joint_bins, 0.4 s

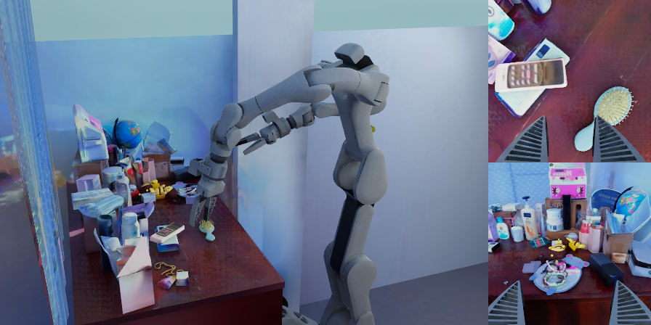R joints -143 5 8 -166 4 -24 6, 356 -263 167, 93 -1 -37, -2 -100 -1, 118. L joints -39 23 140 -67 -88 38 -28, 668 179 75, 25 -15 -96, -81 -57 -12, 63. Camera 1048 1688 853, -32 -88 -34, -94 34 0

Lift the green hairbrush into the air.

128 128 128 128 128 128 128 252 138 115 138 163 204 68 43 135
